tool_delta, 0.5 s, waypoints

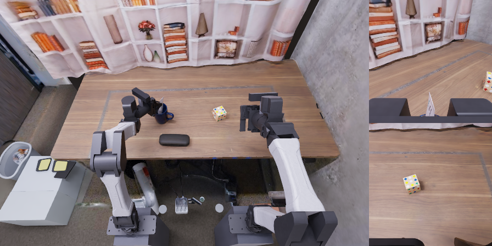R 254 678 445, -2 66 75, 100 0 3, 74. L -153 780 647, 63 16 76, 77 -2 -63, 13. Camera 913, -2 83 56, 100 3 0

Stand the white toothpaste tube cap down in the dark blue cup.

R500500500500500500500 L482507496499496495497
